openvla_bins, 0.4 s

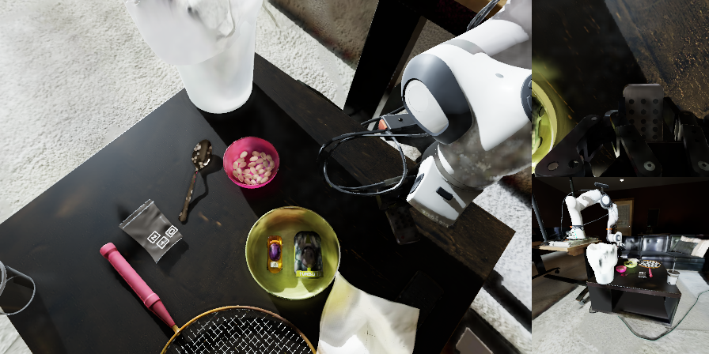R 252 53 657, -9 35 93, 98 -12 14, 44. Camera 682, 0 -45 -89

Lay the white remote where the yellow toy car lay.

163 140 129 128 117 107 10
